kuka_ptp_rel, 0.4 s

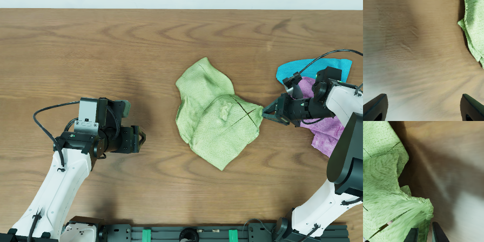R joints -16 112 67 -48 -44 -5, 345 -227 54, 17 69 -71, -14 -69 -71, 10. L joints -8 72 40 -34 23 -5, 262 157 93, 33 -41 -85, -16 -91 38, 65. Camera 20 36 908, 33 -2 -94, -1 -100 2

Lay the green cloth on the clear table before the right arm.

R: PTP_REL {A1 0.41, A2 1.95, A3 -2.61, A4 4.26, A5 -0.13, A6 0.00}
R: GRIP(34.7)
L: PTP_REL {A1 -0.75, A2 10.95, A3 8.52, A4 -2.38, A5 5.45, A6 -0.50}
L: GRIP(52.9)
